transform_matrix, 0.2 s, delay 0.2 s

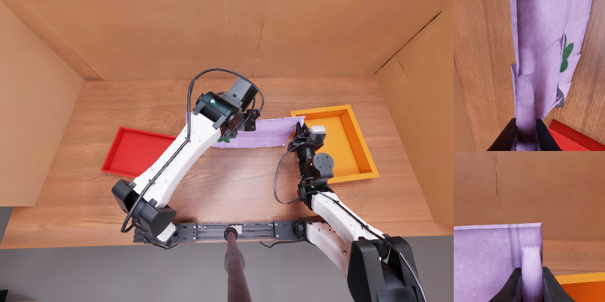R 355 -238 219, 100 -1 -4, -1 -100 3, 11. L 360 32 247, 44 2 -90, -90 1 -44, 11. Camera 63 32 796, 33 -1 -94, -2 -100 0
right matrix: 0.036 -0.008 0.999 0.355 0.028 -1.000 -0.009 -0.238 0.999 0.028 -0.036 0.219; gripper: 0.011
left matrix: 0.001 -0.900 0.435 0.360 -1.000 0.006 0.016 0.032 -0.017 -0.435 -0.900 0.247; gripper: 0.011

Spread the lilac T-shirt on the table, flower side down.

right matrix: 0.195 0.002 0.981 0.312 0.008 -1.000 0.001 -0.237 0.981 0.008 -0.195 0.168; gripper: 0.000
left matrix: 0.011 -0.915 0.404 0.310 -1.000 -0.006 0.013 0.032 -0.009 -0.404 -0.915 0.204; gripper: 0.000
